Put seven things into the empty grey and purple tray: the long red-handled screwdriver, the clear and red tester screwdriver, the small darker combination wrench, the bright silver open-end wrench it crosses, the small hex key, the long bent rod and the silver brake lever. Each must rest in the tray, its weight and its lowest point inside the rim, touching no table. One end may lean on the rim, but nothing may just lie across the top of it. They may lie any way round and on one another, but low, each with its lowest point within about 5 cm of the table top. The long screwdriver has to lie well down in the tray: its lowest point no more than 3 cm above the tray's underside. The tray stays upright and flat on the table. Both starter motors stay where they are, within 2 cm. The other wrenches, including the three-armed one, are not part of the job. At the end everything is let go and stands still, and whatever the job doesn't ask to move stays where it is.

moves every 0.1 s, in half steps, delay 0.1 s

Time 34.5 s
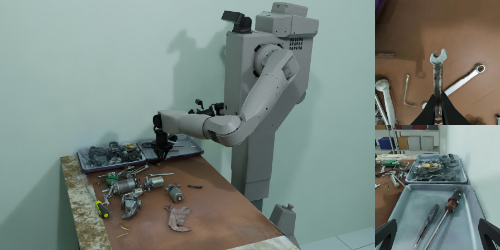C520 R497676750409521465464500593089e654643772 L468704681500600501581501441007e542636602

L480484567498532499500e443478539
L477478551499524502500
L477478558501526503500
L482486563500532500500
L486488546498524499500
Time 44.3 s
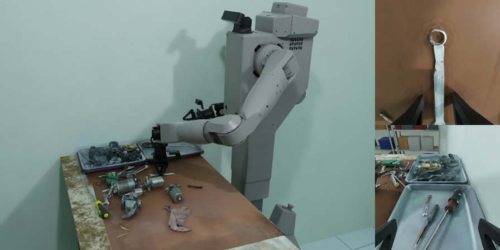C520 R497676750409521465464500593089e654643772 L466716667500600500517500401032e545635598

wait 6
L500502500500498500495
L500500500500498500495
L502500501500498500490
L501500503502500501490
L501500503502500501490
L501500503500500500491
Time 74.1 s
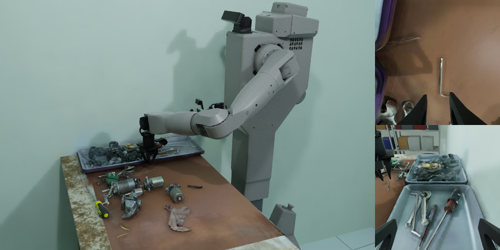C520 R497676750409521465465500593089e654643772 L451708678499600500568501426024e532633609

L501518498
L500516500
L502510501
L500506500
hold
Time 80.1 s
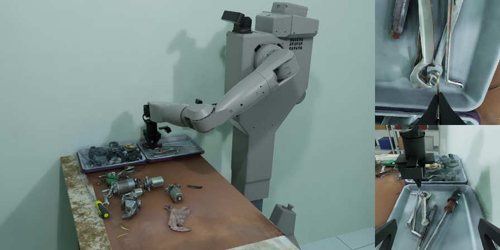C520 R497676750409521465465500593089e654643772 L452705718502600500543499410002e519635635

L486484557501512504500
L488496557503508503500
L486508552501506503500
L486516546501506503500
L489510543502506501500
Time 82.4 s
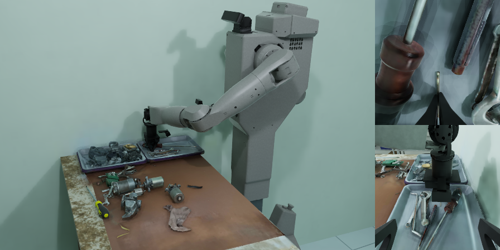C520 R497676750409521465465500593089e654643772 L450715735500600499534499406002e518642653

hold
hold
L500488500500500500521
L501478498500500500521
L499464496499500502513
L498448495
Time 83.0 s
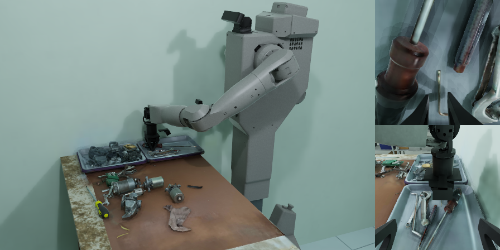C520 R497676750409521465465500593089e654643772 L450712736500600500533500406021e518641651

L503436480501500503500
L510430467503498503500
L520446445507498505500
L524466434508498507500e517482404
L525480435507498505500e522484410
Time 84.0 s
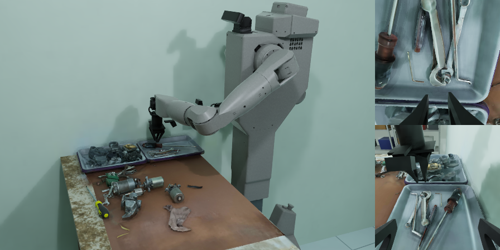C520 R497676750409521465465500593089e654643772 L458694721495599509532511406021e523636627

L508496477502498501500
L507496481e505488474
L507496486503498503500e504488476
L506494483
L505494480
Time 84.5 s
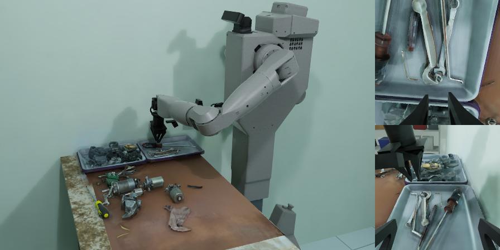C520 R497676750409521465465500593089e654643772 L460693718493599512533514407021e524635622

L503498486
L501500492
hold
hold
hold
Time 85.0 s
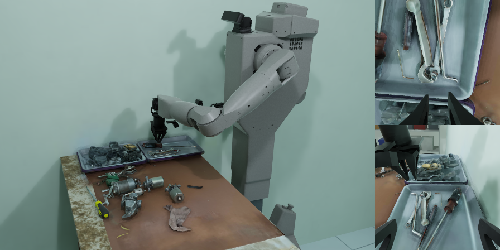C520 R497676750409521465465500593089e654643772 L460693716493599512533514407021e525634620

hold
hold
hold
hold
hold
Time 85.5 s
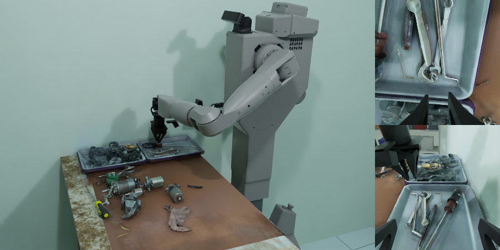C520 R497676750409521465465500593089e654643772 L460692716493599512533514407021e525634620

hold
hold
hold
hold
hold
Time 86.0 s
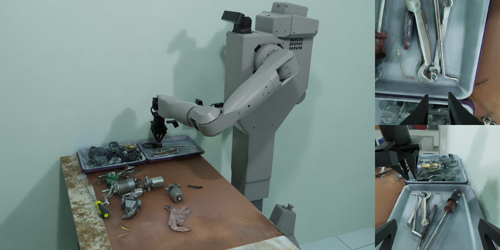C520 R497676750409521465465500593089e654643772 L460692716493599512534514407021e525634620

done
